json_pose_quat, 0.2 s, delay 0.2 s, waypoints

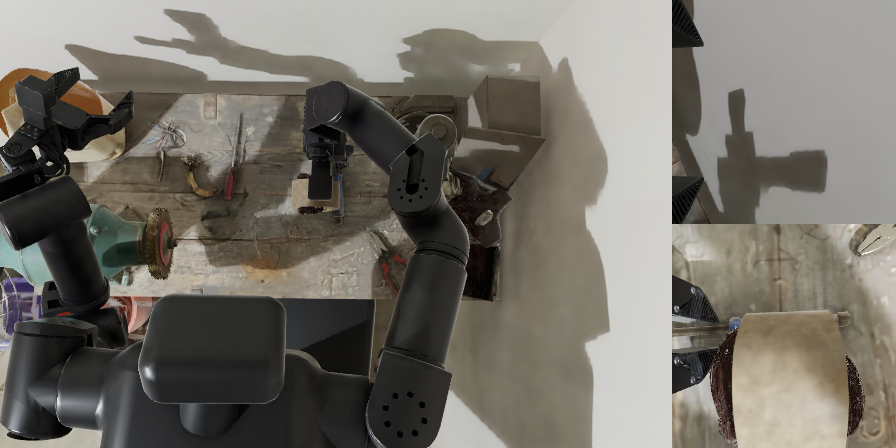R 427 -103 31, -7 -12 -99, -6 99 -12, 21. L 489 322 286, 80 -25 -55, -30 -95 0, 103. Camera 176 -125 1352, 9 0 -100, 11 -99 1
{"right": {"position": [0.427, -0.103, 0.031], "rotation": [0.035, 0.028, -0.997, 0.059], "gripper": 0.021}, "left": {"position": [0.489, 0.322, 0.286], "rotation": [0.071, 0.871, -0.133, 0.467], "gripper": 0.103}}

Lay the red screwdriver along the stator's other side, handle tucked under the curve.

{"right": {"position": [0.436, -0.001, 0.061], "rotation": [-0.057, 0.045, -0.997, -0.024], "gripper": 0.032}}
